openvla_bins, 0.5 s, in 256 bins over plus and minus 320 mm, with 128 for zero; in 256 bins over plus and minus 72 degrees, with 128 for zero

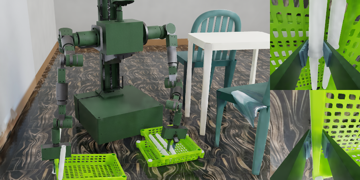R -433 440 1728, -5 95 32, 95 -5 31, 19. L 224 370 1961, -17 94 29, -93 -6 -36, 28. Camera 1111, 0 -94 -34

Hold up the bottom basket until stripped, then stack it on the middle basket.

128 101 119 128 128 128 0 128 128 128 128 128 128 1
